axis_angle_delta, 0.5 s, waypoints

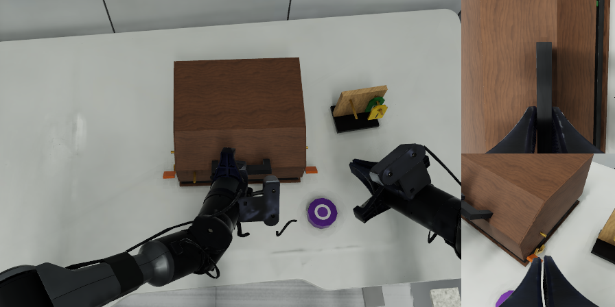R 285 -241 182, 66 48 -58, 59 -81 -1, 0. L 317 -52 119, 71 -28 -65, -67 2 -74, 9. Camera 23 -17 946, 37 -2 -93, -7 -100 0

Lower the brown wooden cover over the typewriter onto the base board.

right position: 0.0 0.0 0.0; rotation: -0.85 -0.04 0.53 0.1
left position: 0.1 0.1 -1.7; rotation: 0.53 -0.09 0.84 0.8; gripper: 0.0
